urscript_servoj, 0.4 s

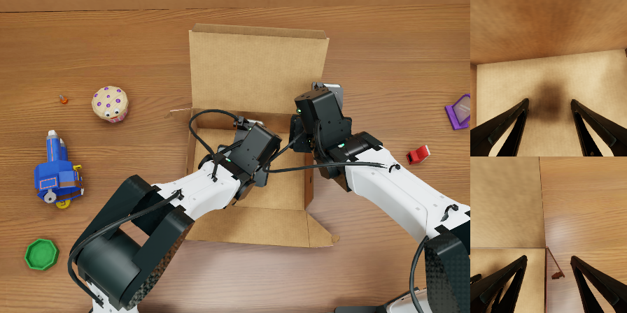R joints 25 95 55 -17 17 24, 384 -136 100, 61 -6 -79, -10 -100 0, 63. L joints -40 111 58 -11 -13 -24, 344 9 17, 48 -11 -87, -22 -98 0, 59. Camera 23 42 902, 35 -1 -94, -3 -100 0
servoj([0.4295, 1.6515, 0.9589, -0.2971, 0.2970, 0.4170]) # right
rq_move(74) # right
servoj([-0.6946, 1.9459, 1.0204, -0.1869, -0.2327, -0.4266]) # left
rq_move(84) # left

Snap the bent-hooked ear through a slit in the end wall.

servoj([0.4271, 1.6623, 0.9767, -0.3039, 0.3025, 0.4194]) # right
servoj([-0.6854, 1.9645, 1.0127, -0.1990, -0.2104, -0.4170]) # left
rq_move(81) # left
